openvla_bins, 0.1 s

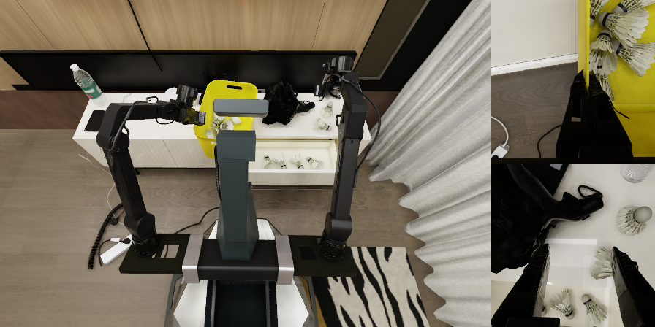R 326 -305 1019, -8 -18 98, 99 7 10, 53. L -199 -187 980, 14 -10 99, 99 12 -13, 3. Camera 950, 0 -48 -88

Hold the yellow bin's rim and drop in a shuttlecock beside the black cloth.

138 124 133 134 129 123 137 128 128 128 128 128 128 0
